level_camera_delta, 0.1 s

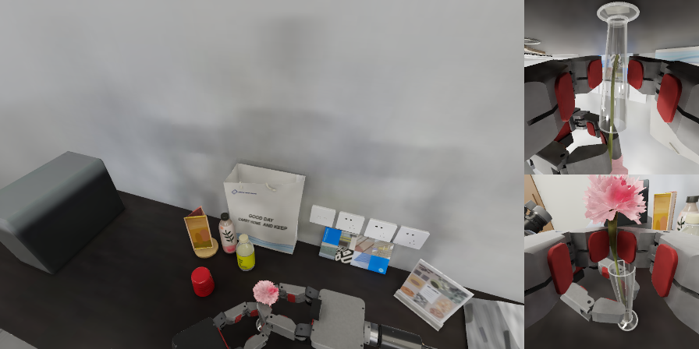R -4 691 324, -93 14 35, 37 15 92, 8. L 12 808 332, 80 22 56, -57 -3 82, 29. Base. Camera 874, 0 62 79, 100 0 0

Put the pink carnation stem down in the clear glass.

R500502500500500500499 L500500500500500500499 B500500500
